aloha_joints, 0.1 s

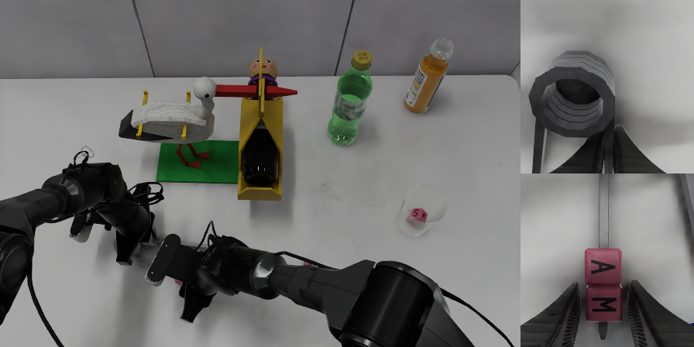R joints 60 127 -77 3 27 -13, 229 103 16, 13 33 -94, 93 -36 0, 32. L joints -14 112 -59 -15 40 -84, 311 194 17, -3 -17 -98, 99 -13 -1, 6. Camera -1 -13 879, 46 0 -89, 0 -100 0
[-0.251, 1.963, -1.025, -0.265, 0.696, -1.474, 0.06, 1.052, 2.212, -1.346, 0.059, 0.479, -0.220, 0.32]

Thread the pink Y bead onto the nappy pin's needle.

[-0.251, 1.963, -1.025, -0.265, 0.696, -1.474, 0.00, 1.041, 2.098, -1.302, 0.061, 0.551, -0.233, 0.32]
